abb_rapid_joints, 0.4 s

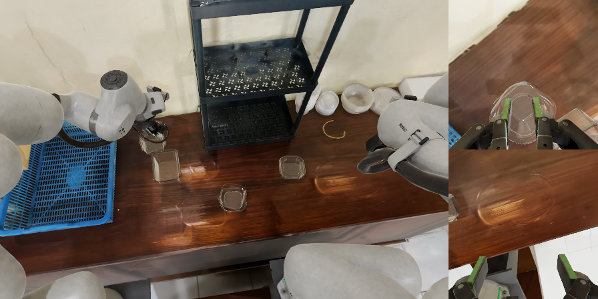R joints -10 -33 -32 -154 -20 124 -8, 273 -552 231, 0 0 -100, -28 -96 0, 91. L joints 18 27 -33 -126 26 155 0, 553 124 62, 11 -8 -99, -55 -84 1, 32. Camera -15 -50 978, 45 -7 -89, -14 -99 0
T_ROB_R: MoveAbsJ [-10.0,-32.6,-31.6,-154.1,-19.9,123.9,-7.7], vmax, fine, tool0;
T_ROB_R: g_MoveTo 90.8;
T_ROB_L: MoveAbsJ [17.9,27.2,-33.2,-126.3,26.3,154.5,0.5], vmax, fine, tool0;
T_ROB_L: g_MoveTo 32.3;

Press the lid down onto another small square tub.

T_ROB_L: MoveAbsJ [14.2,22.8,-29.6,-129.4,24.9,155.5,-13.2], vmax, fine, tool0;
T_ROB_L: g_MoveTo 32.5;
